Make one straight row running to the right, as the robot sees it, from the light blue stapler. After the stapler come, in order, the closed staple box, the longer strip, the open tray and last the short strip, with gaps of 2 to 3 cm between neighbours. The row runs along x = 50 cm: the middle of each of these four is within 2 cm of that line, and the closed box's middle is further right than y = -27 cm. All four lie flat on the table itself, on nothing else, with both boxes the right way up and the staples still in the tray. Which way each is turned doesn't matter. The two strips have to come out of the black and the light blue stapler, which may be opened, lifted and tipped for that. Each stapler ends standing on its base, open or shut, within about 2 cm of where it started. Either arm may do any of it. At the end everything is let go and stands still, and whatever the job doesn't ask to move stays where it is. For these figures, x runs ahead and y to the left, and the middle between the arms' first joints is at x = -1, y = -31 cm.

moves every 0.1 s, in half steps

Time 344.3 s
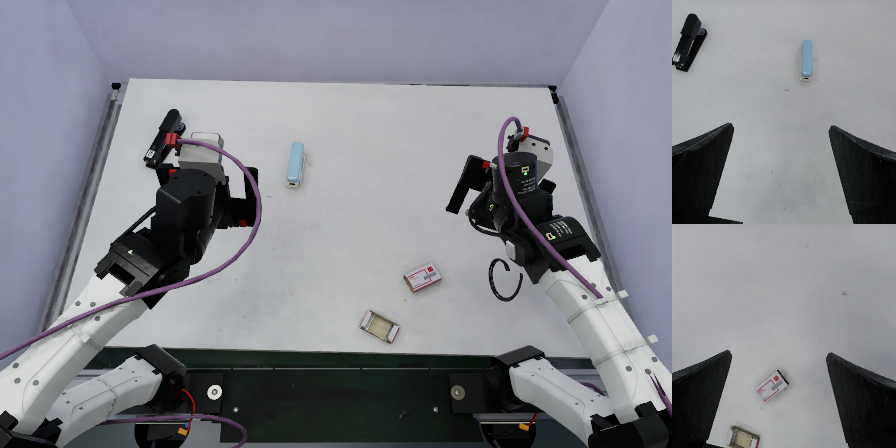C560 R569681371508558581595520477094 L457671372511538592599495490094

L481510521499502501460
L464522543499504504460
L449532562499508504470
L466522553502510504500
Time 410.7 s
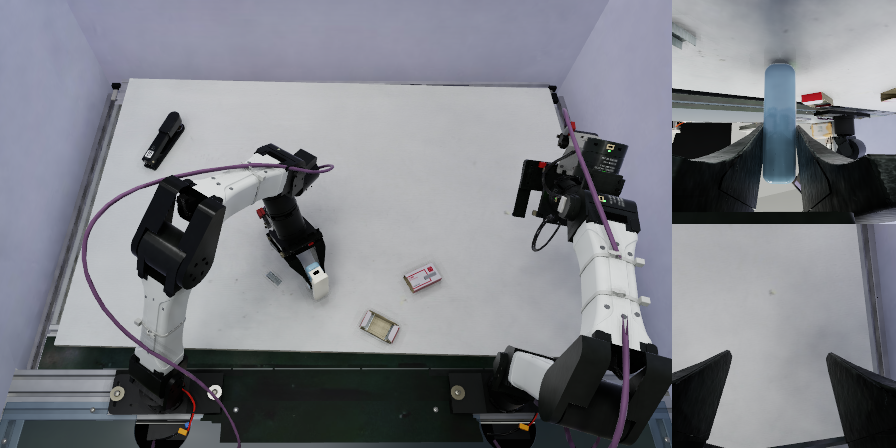C560 R602691375512573568598501481094 L494720350528586458586497551029

L486510504516502518490
L483510509527500524490
L479510514536502529490
L474508517543504533490
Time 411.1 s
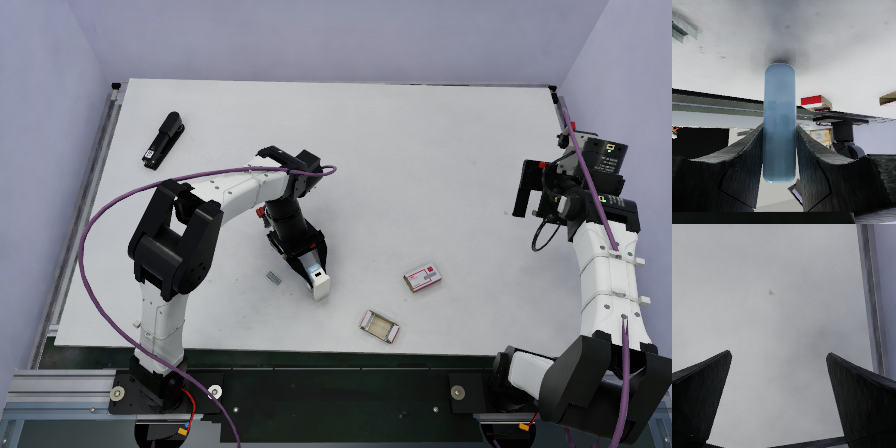C560 R602691375512573568598501481094 L494720350524590464585498552029

L470510524544502535490
L465510533546502536490
L460510539546500536490
L458512543547500537490
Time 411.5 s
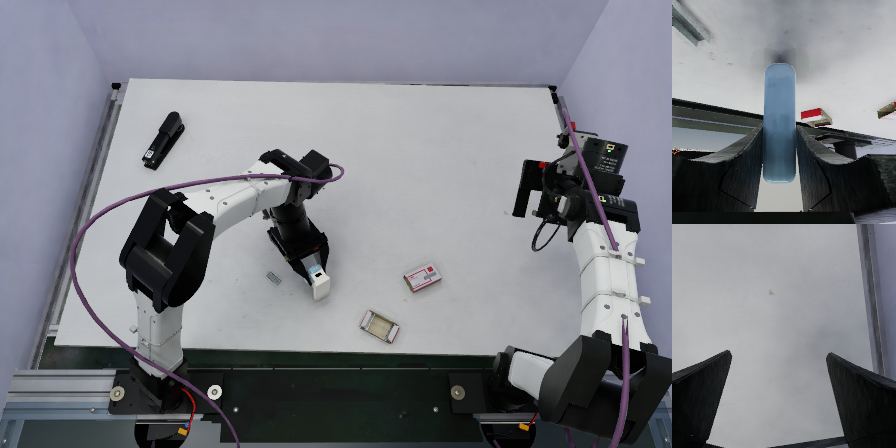C560 R602691375512573568598501481094 L493719352515597479586498551029

L458512543549500536490
L458512543546500536490
L460510539546500536490
L461510540544500535490
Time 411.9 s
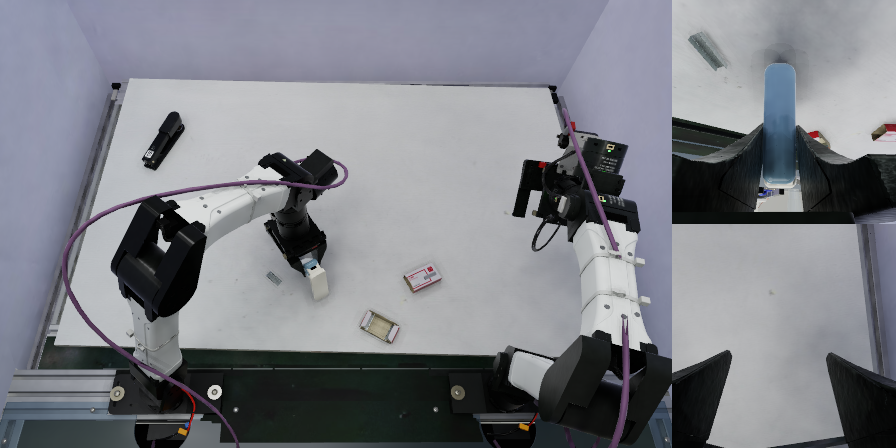C560 R602691375512573568598501481094 L490720357503600498586498551029

L461508537543500533490
L464496537541500529490
L458496540541498532490
L458496540540498531490
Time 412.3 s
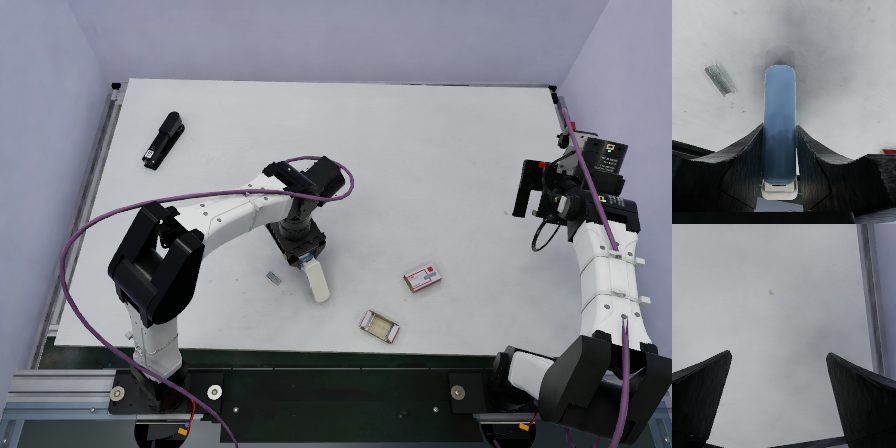C560 R602691375512573568598501481094 L487721361494599514586499551029

L459496536540498531490
L470492524528500523490
L478482521522500514490
L484478518516498506490
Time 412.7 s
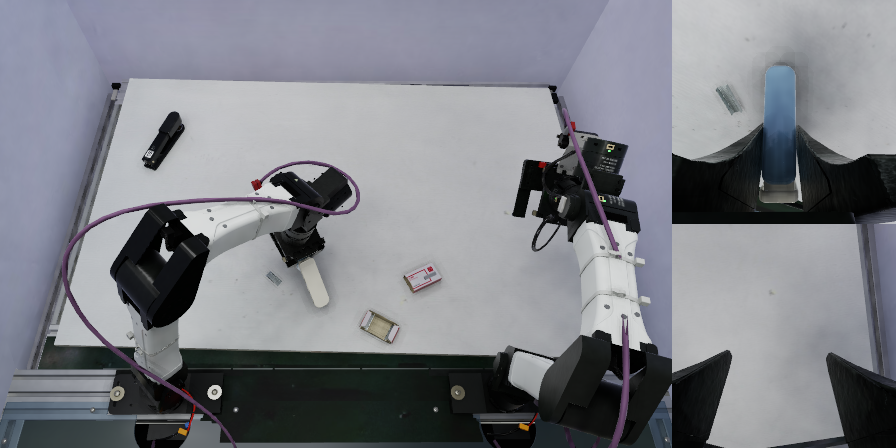C560 R602691375512573568598501481094 L485723363483595525587502550029

L487478515513498504490
L496468499510498504490
L505460486510498504490
L510452474510498504490
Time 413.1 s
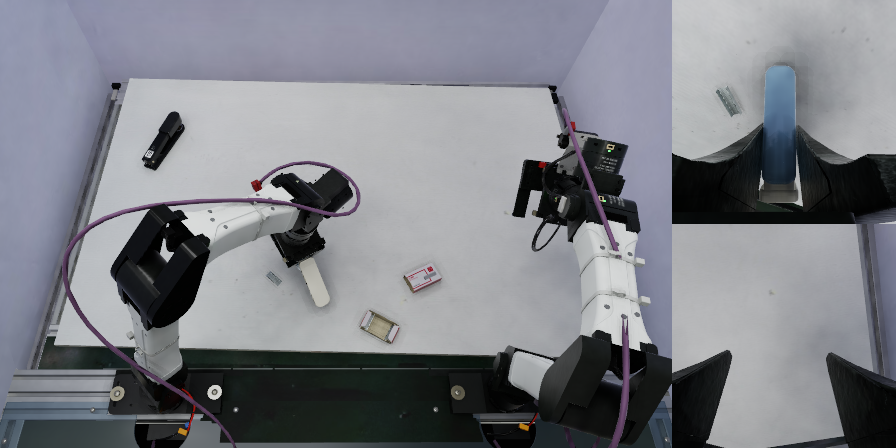C560 R602691375512573568598501481094 L484723363482594527586502551029

L517442467510498501490
L518418465514498502490
L518394468519496503490
L536376487526496504490
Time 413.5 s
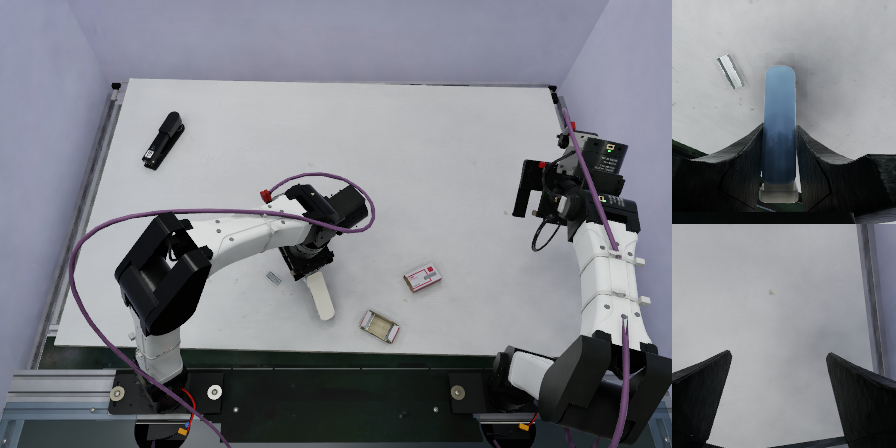C560 R602691375512573568598501481094 L489720355478593528587505549029

L553370504530496506490
L551390521527494506490
L534424528520494510490
L514458526514494515490
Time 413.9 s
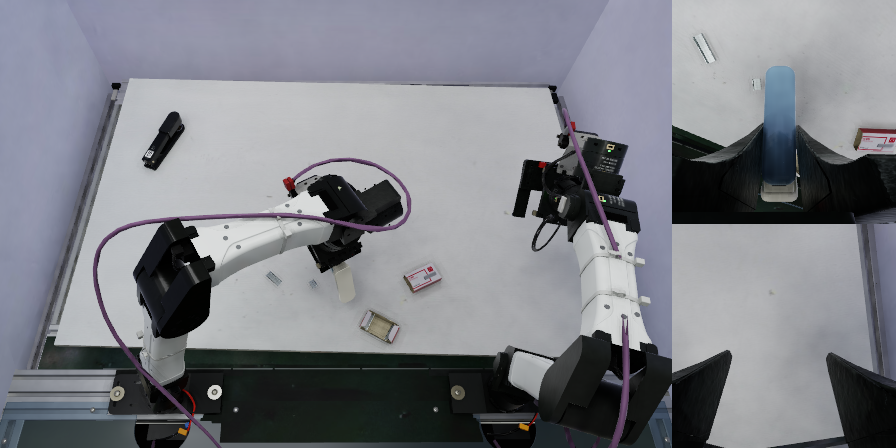C560 R602691375512573568598501481094 L501707356480590538587499549029

L503466524511494515490
L505460521512496511490
L507454519513498506490
L505454518514500505490
